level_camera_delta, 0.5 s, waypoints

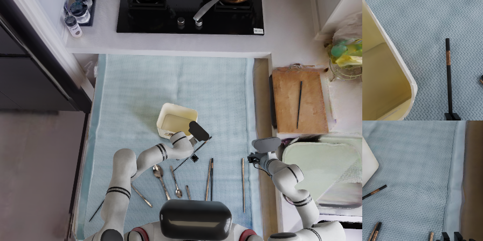R 289 1246 311, -12 89 44, 98 2 21, 12. L 26 1341 335, 12 99 12, 67 0 -74, 4. Camera 1385, -1 94 35, 100 1 0

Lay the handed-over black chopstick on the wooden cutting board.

R433509473515426514515 L520464468500574500496
